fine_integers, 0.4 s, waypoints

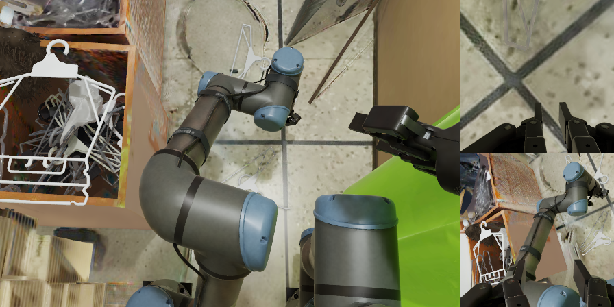R 255 -155 741, 46 48 -75, -22 -75 -62, 50. L 548 -99 55, -9 -1 -100, 60 79 -6, 19. Camera 74 0 1211, 30 3 -95, 5 -100 -2
25471,-15539,74117,-24341,4907,-5075,5040,54782,-9913,5516,-9795,-28981,616,1916

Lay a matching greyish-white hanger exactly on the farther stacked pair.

25485,-15546,74121,-24341,4906,-5068,5029,40993,-5897,5040,-10162,-29158,1001,1840
